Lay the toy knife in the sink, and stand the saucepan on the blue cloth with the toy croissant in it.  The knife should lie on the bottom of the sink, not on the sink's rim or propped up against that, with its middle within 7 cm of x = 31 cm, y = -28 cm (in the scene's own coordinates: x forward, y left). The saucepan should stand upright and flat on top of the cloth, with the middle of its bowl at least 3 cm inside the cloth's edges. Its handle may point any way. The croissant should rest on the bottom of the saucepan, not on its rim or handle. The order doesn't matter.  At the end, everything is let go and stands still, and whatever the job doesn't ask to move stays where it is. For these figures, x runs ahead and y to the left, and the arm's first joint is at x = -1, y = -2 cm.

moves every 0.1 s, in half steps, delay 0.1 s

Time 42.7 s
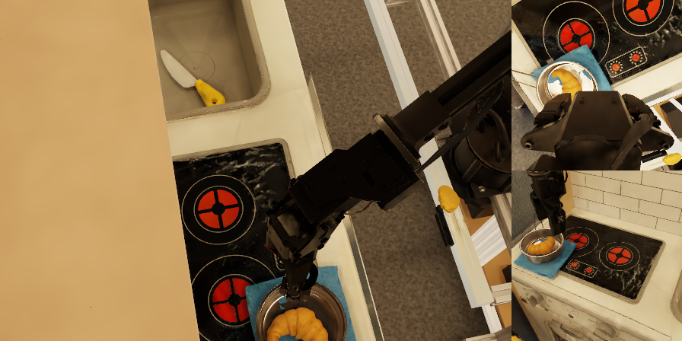C566 R513653287500600499474499403056

hold
hold
hold
hold
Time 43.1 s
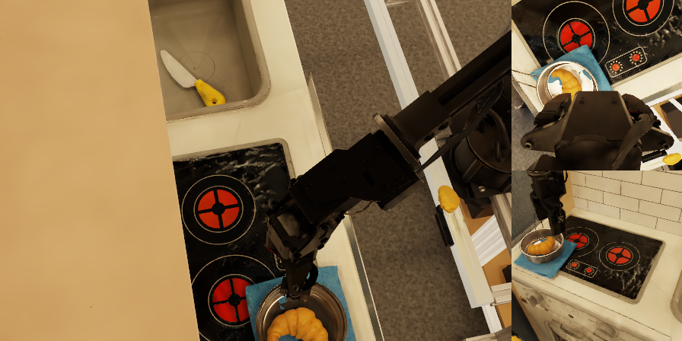C566 R513653287500600499474499403056

hold
hold
hold
hold
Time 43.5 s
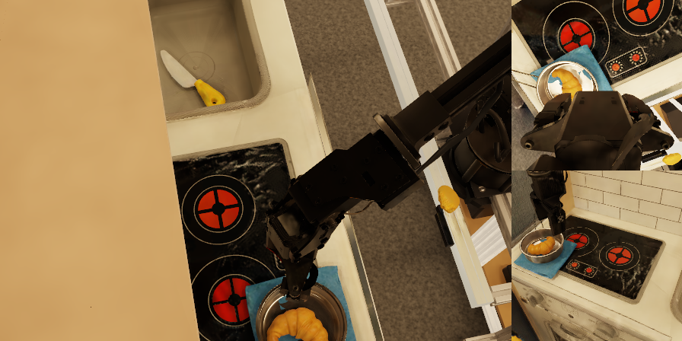C566 R513653287500600499474499403056

done
